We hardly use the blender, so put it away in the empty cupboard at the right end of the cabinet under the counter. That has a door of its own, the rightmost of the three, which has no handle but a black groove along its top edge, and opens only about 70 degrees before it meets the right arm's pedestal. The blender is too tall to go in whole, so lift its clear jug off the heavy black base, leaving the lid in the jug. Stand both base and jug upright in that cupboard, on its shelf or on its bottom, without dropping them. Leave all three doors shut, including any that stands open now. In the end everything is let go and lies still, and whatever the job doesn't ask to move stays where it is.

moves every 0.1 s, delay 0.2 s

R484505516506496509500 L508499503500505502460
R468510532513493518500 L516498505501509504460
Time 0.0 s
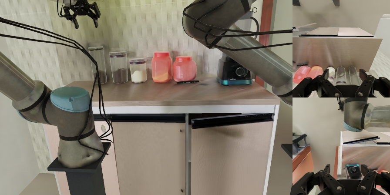C518 R654500443503588546401497512087 L437496500506587550401499513087

R449514548519490530500 L525497508502515506460
R436517558523489540500 L531496511502518508490
R426517562524490550500 L536496512502520509462
R420517564524492557500 L540495513503521509477
R416517561520495564500 L543495513503522509488
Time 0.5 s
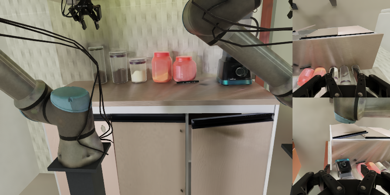C518 R641504455477577560404471500087 L443496502508586550404494526047

R414516559516498569500 L546495513503523508488
R414518553508503573500 L548494513503522508500
R415521548501506575500 L550494513502522507500
R417527542491509572500 L552494513502521507500
R420532536483511569500 L554494513502521506500
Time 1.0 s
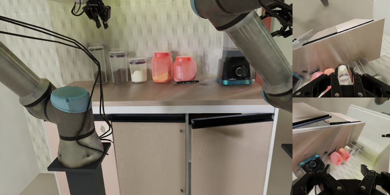C518 R616509474435531570445418486087 L457495505512586550413485547035

R424541529475514561500 L555494513502520506500
R427549522469515554500 L556494513502520505500
R431559514463516542500 L558493513502519504500
R434567507459516533500 L559493513502518503500
R440576497457515521500 L560493513502517503500
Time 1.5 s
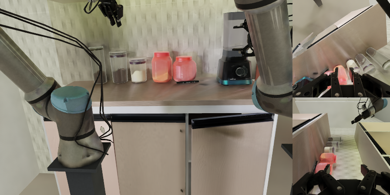C518 R592519484435500576509401507087 L473493509517586548426479564035

R444582489456514512500 L561493514502517502500
R451586480457513501500 L562493515502516502500
R456588473457512494500 L563492515502515501500
R464588468460510485500 L564492517502514501500
R470588464462508479500 L565491518502513500500
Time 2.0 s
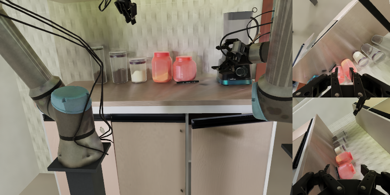C518 R576539483444520581530414542087 L489491513522586547437476574035

R477588462465506474500 L566491520503513500500
R482588461468504470500 L566491522503512500500
R488587464472502467500 L567491524503511500500
R492586467476500465500 L568492526503510500500
R497586476480500465500 L569495526503510500500
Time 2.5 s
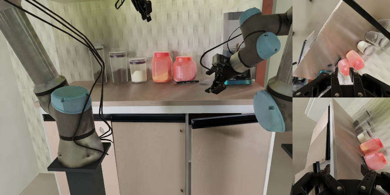C518 R567566474459560569519432571087 L508489518528585545448474581035

R500586484483499466500 L569498525503509500500
R503585498487500471500 L569505522502508500500
R505584509490501475500 L569511519501507500500
R504579515494502483500 L568517515501506500500
R502575519497501489500 L567520511501505500500
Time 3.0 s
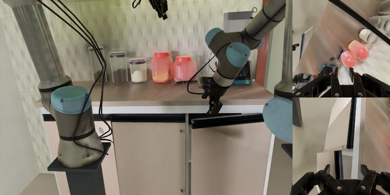C518 R566594467487584552497447585087 L531488526533583545457471586035

R500567520499501494500 L566521509501504499500
R499559521500500497500 L565520507
R500542506 L564517506
R501528492 L563514505501501498500
R504515481498499499500 L562512504500500497500
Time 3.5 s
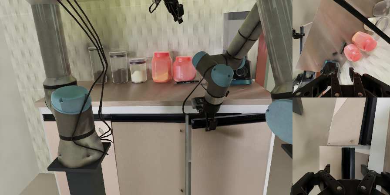C518 R567614473495587550493450586087 L550494529535583544461471587035

R506508473497498499500 L560510502500500497500
R510503466493495499500 L559510500500499496500
R513499459491493499500 L558509498499499496500
R526497442484488497500 L556509498498498495500
R537494427478485496500 L555509497498498494500
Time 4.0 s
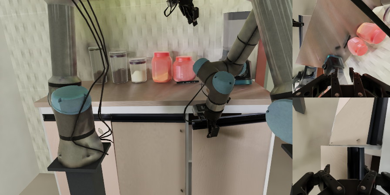C518 R568618467495588548491452587087 L567498529537582544460472587035

R551492418473481494500 L554508498497497493500
R561490414469479492500 L553508499496497492500
R570489418468477491500 L551508499494496490500
R575488423468476490500 L549508499494496489500
R580487433469476488500 L546510497494496487500
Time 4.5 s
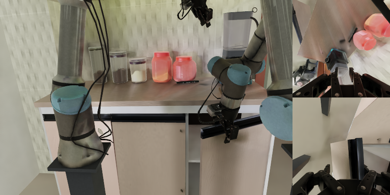C518 R582616444495597522472477593087 L585500529542580542456477587035

R582487442470475487500 L543512494494496486500
R584486452470475485500 L540514490494496485500
R585485460469475483500 L538516487495496484500
R584486468471476482500 L537518485495495484500
R583487475473477481500 L536517483496495483500
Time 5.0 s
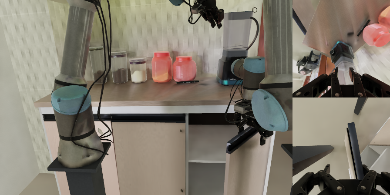C518 R607613426507599491448512585087 L598503527551576539450490586035

R572489483479481484500 L537515483497495483500
R561491489483484486500 L538512484497495484500
R545494494489489491500 L542508486499495485500
R532496497493492494500 L545504488500494486500
R517493500496495497500 L551499492502493489500
